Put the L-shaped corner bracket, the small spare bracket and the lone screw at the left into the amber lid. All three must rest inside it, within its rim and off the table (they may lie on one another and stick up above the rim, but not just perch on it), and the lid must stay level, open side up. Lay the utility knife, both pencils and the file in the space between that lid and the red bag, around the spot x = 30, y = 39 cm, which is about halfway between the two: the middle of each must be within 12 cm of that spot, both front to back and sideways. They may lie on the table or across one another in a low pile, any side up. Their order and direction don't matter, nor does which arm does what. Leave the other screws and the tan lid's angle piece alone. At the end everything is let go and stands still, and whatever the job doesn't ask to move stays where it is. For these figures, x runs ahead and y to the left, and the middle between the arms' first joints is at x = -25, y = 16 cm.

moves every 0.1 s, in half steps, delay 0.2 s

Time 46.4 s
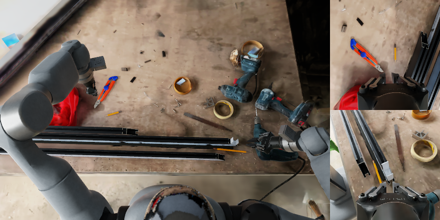C571 R596796313448585512539511591016e653702220 L431769362500600500530500405016e424639290

R501506496
hold
hold
hold
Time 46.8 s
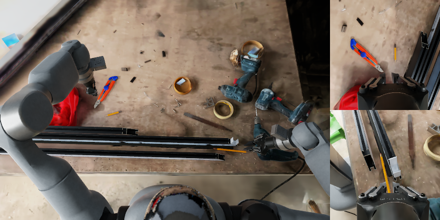C571 R594800310450587504531513594016e654701229 L431769362500600500530500405016e424639290

R490518497499484494500e504496533
R477544491500456486500e506488590
R473546490500448486500e504484602
R483526494499472492500e500494557
R496506497498494498500
hold
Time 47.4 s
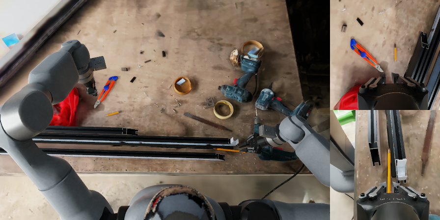C571 R591807308458590492507512599016e655699241 L431769362500600500530500405016e424639290

hold
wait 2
R502514500e499500508
R506540499e499500520
R506548497500498500500e499502524
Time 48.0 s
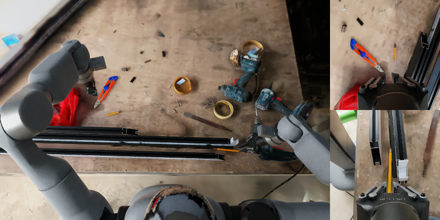C571 R591808308459591491506512599016e655699243 L431769362500600500530500405016e424639290

R505528493e498502512
R503508496
hold
hold
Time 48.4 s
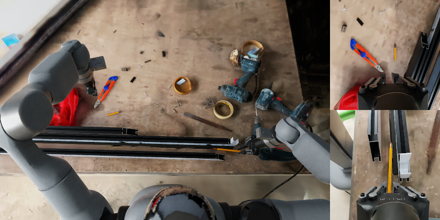C571 R592814308459591491505512599016e655699246 L431769362500600500530500405016e424639290

hold
R502502502500500500485
R502502502500500500485
R500500500500500500493
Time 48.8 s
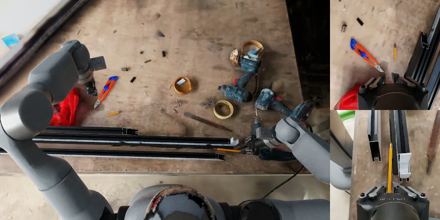C571 R592814308459591491505512599012e655699246 L431769362500600500530500405016e424639290

R500500500500500500495
R500460500500500500495
R500418500500500500495
R497438508
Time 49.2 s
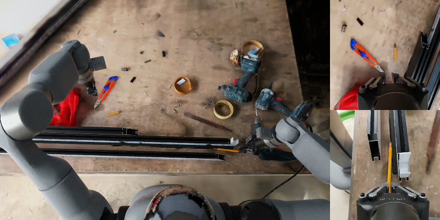C571 R592813307459591490505513599006e655699245 L431769362500600500530500405016e424639290

R497480508
hold
hold
hold
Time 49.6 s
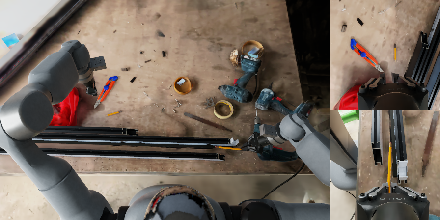C571 R592804308459591491505512599006e655699240 L431769362500600500530500405016e424639290

R500476500e499500490
R500424502e500502472
R499384506e500506458
R497400506e499506464
R497454504e498502482
R500490502
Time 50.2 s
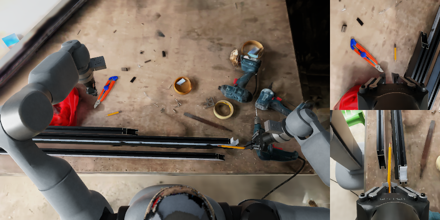C571 R592789307459591490505513599006e655700236 L431769362500600500530500405016e424639290

hold
hold
hold
R495498505e499500504
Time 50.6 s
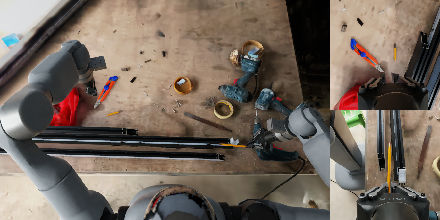C571 R592786308459591491505512599006e655700234 L431769362500600500530500405016e424639290

R483498520502500502495e501498520
R466500544503502506495e501494540
R449502564505504509495e500492563
R435502580507504509495e497492582
R419502592507506511495e490490600
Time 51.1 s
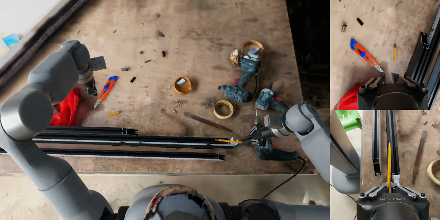C571 R587786314455589493506510599006e655699240 L431769362500600500530500405016e424639290

R405504604504508513495e482490615
R392508612505510511495e471492627
R379512615505512509495e457492635
R370516611503512508495e443494638
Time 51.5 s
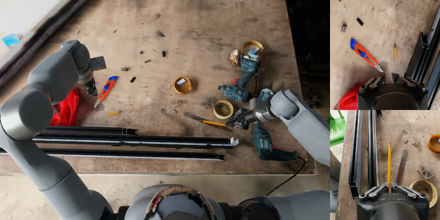C571 R568786335447585501511506599006e652698261 L431769362500600500530500405016e424639290

R362524606501514506495e429498638
R355530599501516504495e413502633
R351534589502516500495e402504626
R350538576500514498495e389506618
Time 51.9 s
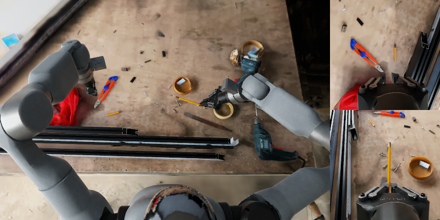C571 R540788358442581510523504597006e639697288 L431769362500600500530500405016e424639290

R350540560499514496495e381508605
R358544547499514494495e377510590
R363542530501512492495e377512576
R373542517501512490495e379512560
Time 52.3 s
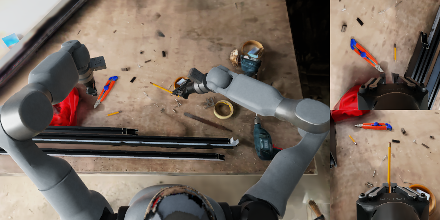C571 R509795374444581517535504594006e617698311 L431769362500600500530500405016e424639290

R382538504499510490495e385512547
R398534496499508490495e394512534
R414528494501506492495e410510524
R433524491501504494495e427508516
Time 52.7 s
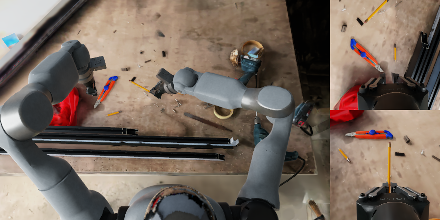C571 R484803377451585522543502590006e594700323 L431769362500600500530500405016e424639290

R453518490501504494495e446506509
R475510493e469504506
R488504496e486502502
hold
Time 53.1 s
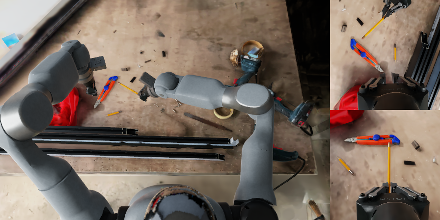C571 R471807376456586524547499589006e581702326 L431769362500600500530500405016e424639290

hold
R500504498
R500504498
hold
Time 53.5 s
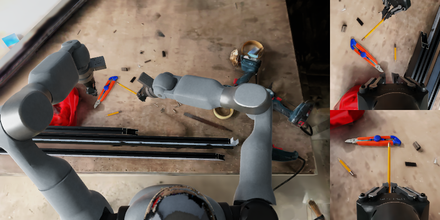C571 R471807376456586524547499588006e579702326 L431769362500600500530500405016e424639290

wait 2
R500510498e496506499
R498530498e492518501
R498538498e490522501
R500522498e494514499
